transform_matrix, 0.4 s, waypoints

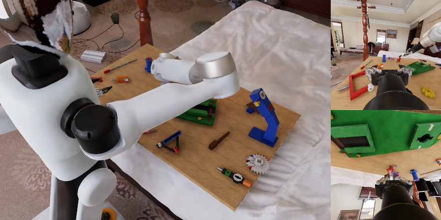R 620 89 195, 67 36 -65, -49 87 -2, 16. L 340 286 198, 99 -3 -13, -2 -100 9, 101. Camera -198 -616 1003, 52 49 -70, 69 -72 0
right matrix: -0.560 -0.487 0.670 0.620 -0.326 0.873 0.363 0.089 -0.762 -0.015 -0.648 0.195; gripper: 0.016
left matrix: 0.131 -0.021 0.991 0.340 0.091 -0.995 -0.033 0.286 0.987 0.095 -0.128 0.198; gripper: 0.101

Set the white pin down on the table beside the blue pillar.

right matrix: -0.533 -0.539 0.652 0.552 -0.340 0.842 0.418 0.219 -0.774 0.002 -0.633 0.167; gripper: 0.000
